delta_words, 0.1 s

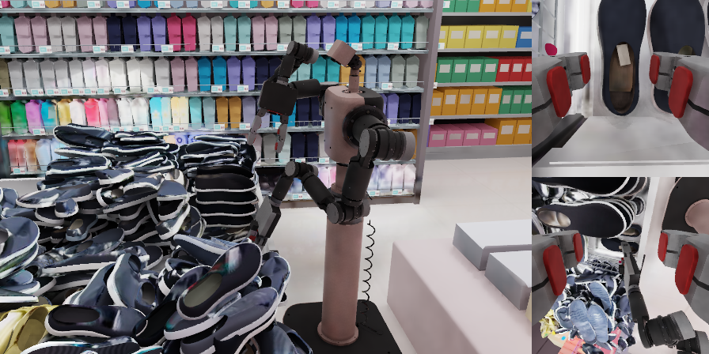R -8 546 1858, -27 93 -25, 94 31 12, 106. L -78 937 1619, -42 91 0, -11 -5 99, 85. Camera 1015, 0 34 94, 100 0 0

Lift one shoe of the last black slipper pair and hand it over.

R right 0 close 1 L right 1 down 2 away 1 tipleft 1 open 1
